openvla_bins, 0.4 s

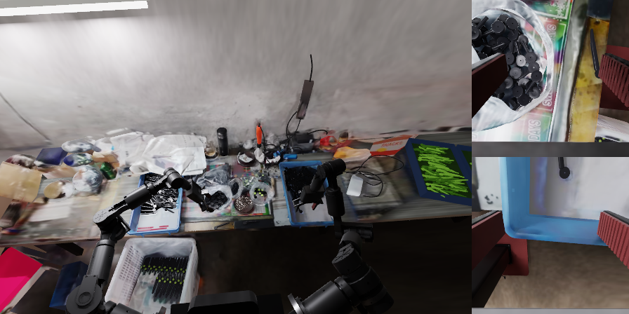R 372 285 1243, 1 63 78, 99 -9 6, 86. L -140 272 1313, 46 54 70, 19 71 -68, 86. Camera 1290, -2 -64 -77

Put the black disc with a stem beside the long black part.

128 128 128 128 128 128 255 130 108 139 139 133 127 255
